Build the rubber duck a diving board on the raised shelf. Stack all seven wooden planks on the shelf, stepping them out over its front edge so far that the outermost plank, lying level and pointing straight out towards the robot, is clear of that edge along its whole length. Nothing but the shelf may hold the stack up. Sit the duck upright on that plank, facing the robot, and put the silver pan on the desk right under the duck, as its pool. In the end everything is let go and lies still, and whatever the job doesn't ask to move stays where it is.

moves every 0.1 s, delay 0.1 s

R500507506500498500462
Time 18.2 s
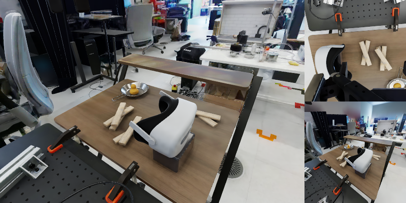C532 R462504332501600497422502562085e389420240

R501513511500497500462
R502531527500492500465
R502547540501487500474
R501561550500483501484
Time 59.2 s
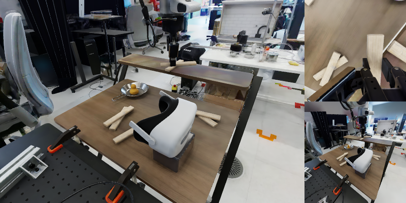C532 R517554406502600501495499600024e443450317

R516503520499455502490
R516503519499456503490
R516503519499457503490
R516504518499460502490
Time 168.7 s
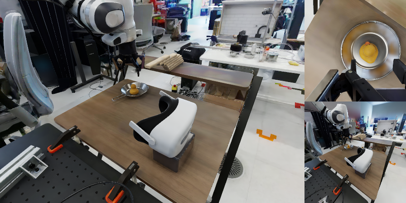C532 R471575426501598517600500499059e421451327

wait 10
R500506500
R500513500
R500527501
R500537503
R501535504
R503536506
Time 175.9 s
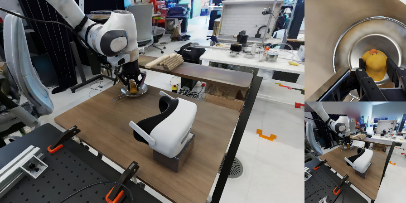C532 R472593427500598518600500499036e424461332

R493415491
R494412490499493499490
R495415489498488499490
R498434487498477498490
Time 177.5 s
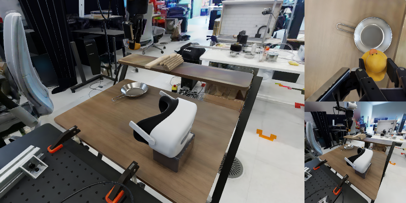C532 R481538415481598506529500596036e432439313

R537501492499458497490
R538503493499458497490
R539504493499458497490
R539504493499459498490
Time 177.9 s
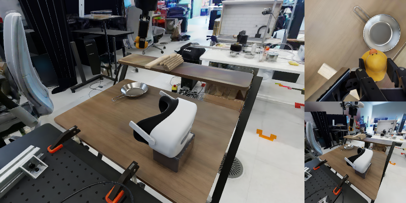C532 R488537410481598499490499600036e436442313

R539503493499461498490
R537503494499465497490
R535503495499468497490
R530503497499474497490
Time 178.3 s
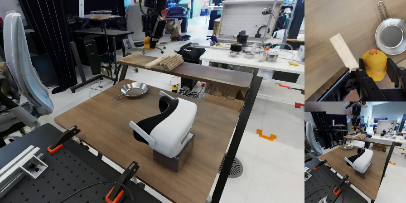C532 R496536406482598492452498588036e441445314

R527503498499479497490
R523503500499486497490
R520504501499491497490
R517504502499495497490
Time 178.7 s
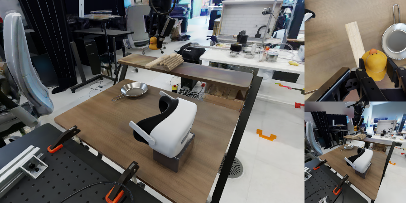C532 R500536404484598489435498576036e443447314

R515504503499498497490
R514503504499499497490
R513503504499500497490
R513503504498500497490
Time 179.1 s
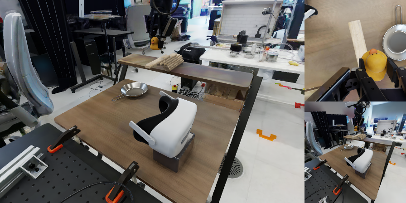C532 R501536403485598489432497574036e443447314

R513504504498500497490
R511503504
R508502504
R505500503
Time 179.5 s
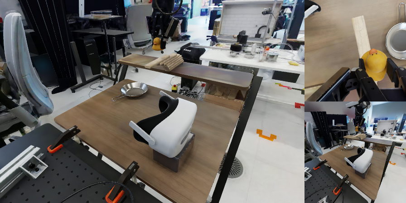C532 R503537404487598488431500573036e444449315

R501499502
R499498501
R498498500
hold
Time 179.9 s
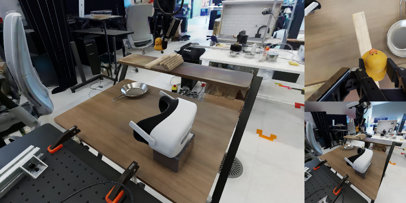C532 R504537405487598488432500573036e445450316

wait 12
R502501501
R505502504
R510505509
R515507513
R516508515
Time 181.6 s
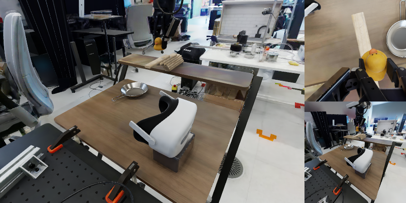C532 R504537405487598487432500574036e445451316

R517512515
R516514513
R514514511
R513512509
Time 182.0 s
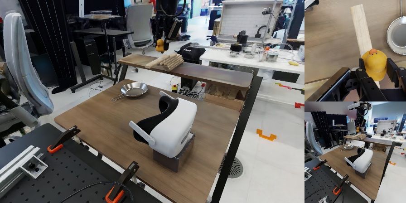C532 R506540407487598487432500574036e447455319

R511511508
R510511507
R510510506
R509508506
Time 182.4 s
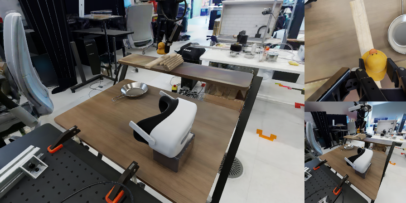C532 R507542408487598487432501574036e448458320

R509507506
R509505506
R509504506
R509504506
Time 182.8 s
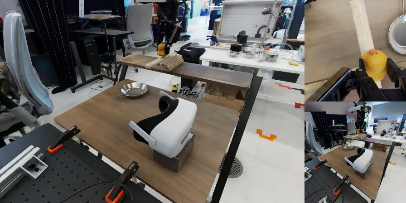C532 R507543408486598487432501574036e448459320

R509504506
R509503506
R507502505
R504501503
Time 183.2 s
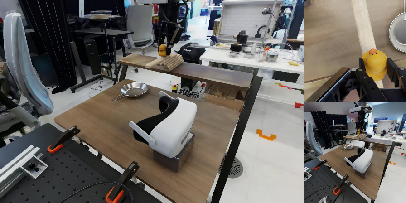C532 R509544409487598487433501574036e449460321

hold
hold
R498498498
R498498498
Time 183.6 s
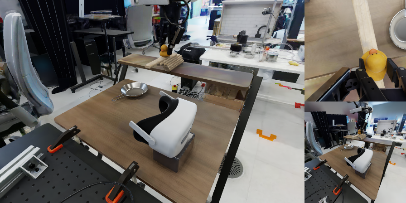C532 R510545410488598488433500574036e449462321

R498499498
R498499498
R499499499
R499499499
R499499499
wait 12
R499500499500500500528
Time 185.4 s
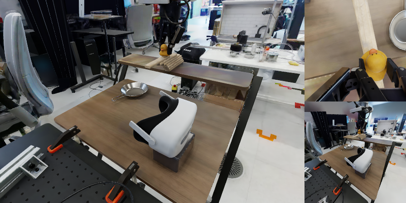C532 R510544410487598488432500573036e449462321

R499500499500500500528
R499500499500500500528
R499500500500500500521
R500501500501500500512
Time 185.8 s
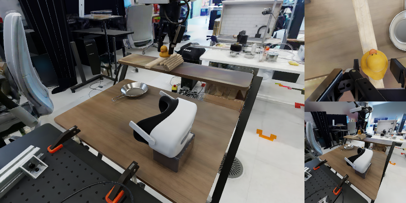C532 R509544409487598488432500573056e449461321

hold
hold
R501501502
R501501503
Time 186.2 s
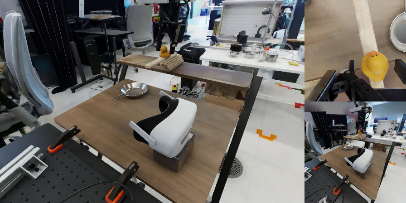C532 R509544409487598487432501573064e449461321

R501501503
R501500502
hold
hold
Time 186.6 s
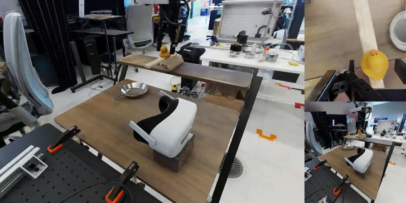C532 R509544409488598488432500573064e449460321

R500491501
R500482501
R495459501
R490439500
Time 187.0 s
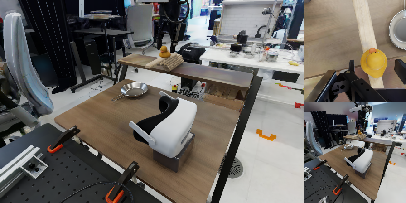C532 R510542410488599489432500573064e448459320

R467446503500500500500
R465463504
R442482505501499498500
R428501504504499495500
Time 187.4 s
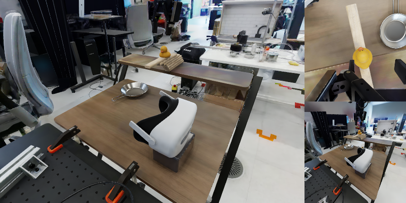C532 R502526411490599491431499572064e443450317

R440507501504500495500
R432510496505499492500
R434525491508498489500
R433540490510497486500
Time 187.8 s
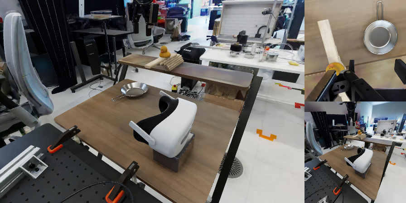C532 R486529415494600498429497570064e434440313

R439559486511497485500
R448571483512497485500
R460576484512496486500
R468576486512496487500
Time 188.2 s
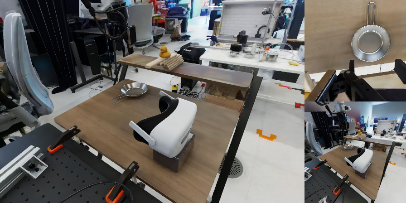C532 R468547414508599511426499567064e425432307

R475567490511497488500
R479560496511497489500
R484548503508498492500
R487540507505498495500
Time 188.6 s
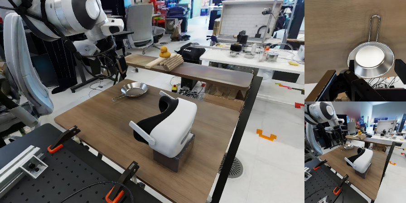C532 R460568408519596523424499564064e422433310

R493527511503499497500
R497517513
R500509514
R501505514
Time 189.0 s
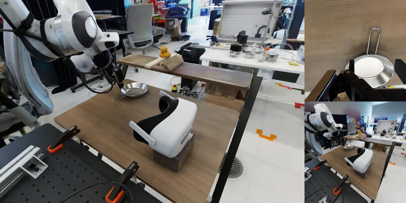C532 R458576407520594526423499564064e420437314

R501503513
R500503513
R500503513
R500503513
R500503513
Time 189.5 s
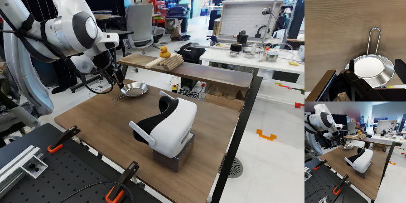C532 R457576407520594527423499564064e420437315

R502503511
R502503508
R503502504
R502501501
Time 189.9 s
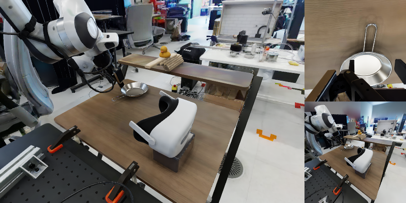C532 R457577410521594527423499563064e419438316

hold
R500499497
R499499497
R499499497
R499498497
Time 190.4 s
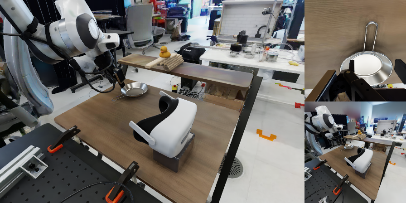C532 R458578411522594527423499563064e420439317

R499498498
R499498498
R499498499
R499498499
R499498499
R499498499
R499498499
R499498499
R499499499
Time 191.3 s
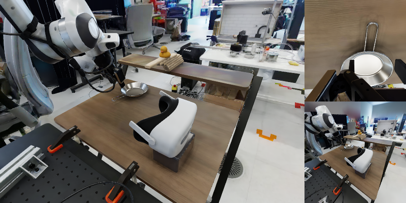C532 R458577411522594527423500564064e420439317

R499500498
R498501498
R498501498
R498508498500500500479
R498516497500500500479
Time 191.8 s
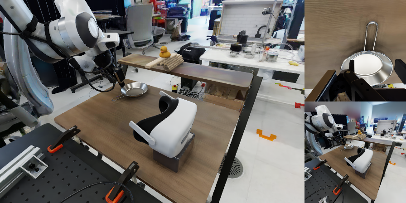C532 R458577410522594527423500564063e419439317

R498526498500500500483
R500533500500500500492
R502535502
R503530505
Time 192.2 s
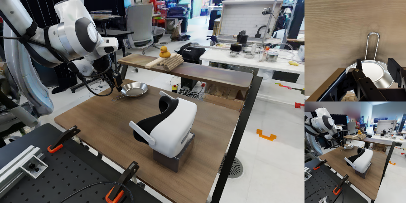C532 R456582408521595524423501564044e419440319

R505526508503500499500
R506522511503500499500
R506519512503500499500
R506518513503500499500
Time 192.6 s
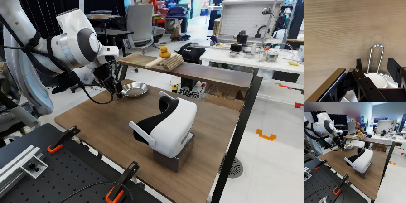C532 R456589406521595523423501564044e419444322

R506517513503500499500
R506515512503500499500
R506515512503500499500
R506515512503500499500
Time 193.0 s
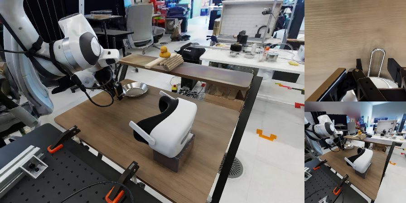C532 R456591407521595523423501564044e419446323

R505513511503500499500
R505511511503500499500
R505509511504500499500
R505508511504500499500
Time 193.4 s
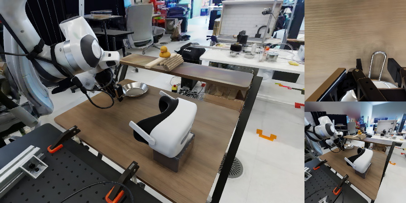C532 R456593407521595523424501564044e419447325

R506507511503499499500
R505507508
R503506506
R502503504
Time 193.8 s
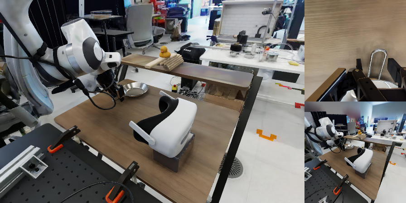C532 R457594409521594526423500564044e419449326

R501501502
hold
R499498499
R499498498
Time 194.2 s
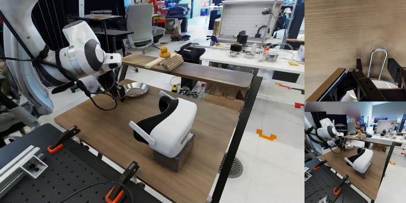C532 R457595410522594526423500564044e419451327

R499498498
R499498498
R499498498
R500498498
R500498498
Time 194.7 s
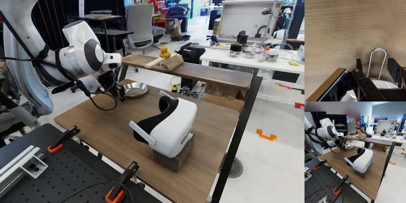C532 R457595410522594526423500564044e419451327

R500498498
R500498498
R499499498
R499499498
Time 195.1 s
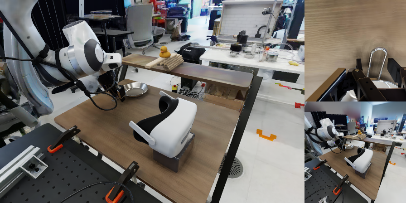C532 R457595410522594526423500564044e419450327

R499499498
R499499498
R499499498
R499499497
R499499497
R500499498
hold
R500500500500501500460
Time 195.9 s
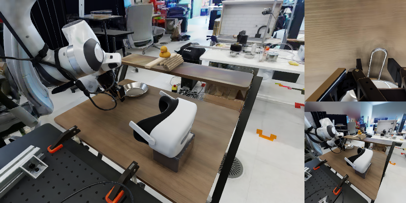C532 R457595409521594526423500564044e419450327

R500501500500501500460
R500501500500500500460
R500501500500500500468
R500501500500500500475
